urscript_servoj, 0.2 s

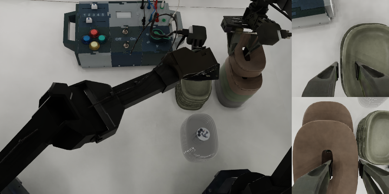R joints -7 29 -8 1 90 172, 404 -340 165, -36 8 -93, 0 100 8, 38. L joints -58 52 -38 17 65 -59, 362 -191 97, 33 -2 -95, -10 -100 -2, 24. Camera 4 -2 767, 39 -9 -92, -4 -100 8
servoj([-0.1246, 0.5039, -0.1462, 0.0226, 1.5724, 3.0048]) # right
rq_move(107) # right
servoj([-1.0138, 0.8991, -0.6593, 0.3052, 1.1395, -1.0247]) # left
rq_move(165) # left

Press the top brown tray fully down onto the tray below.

servoj([-0.1277, 0.3923, 0.0171, 0.0195, 1.5157, 3.0022]) # right
rq_move(150) # right
rq_move(163) # left
